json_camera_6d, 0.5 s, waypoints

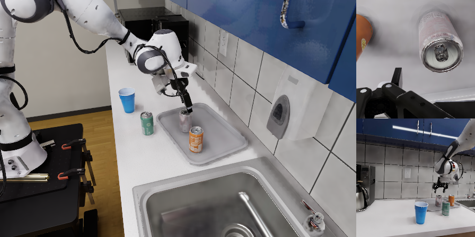R 41 -50 1025, 27 77 58, -26 -52 81, 87. Camera 676, -1 -82 -57
{"arm": {"position": [0.041, -0.050, 1.025], "rotation": [-0.927, 0.371, -0.056, -0.257, -0.522, 0.813], "gripper": 0.087}}

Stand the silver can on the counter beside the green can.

{"arm": {"position": [0.041, -0.001, 1.065], "rotation": [-0.926, 0.370, -0.073, -0.279, -0.543, 0.792], "gripper": 0.087}}
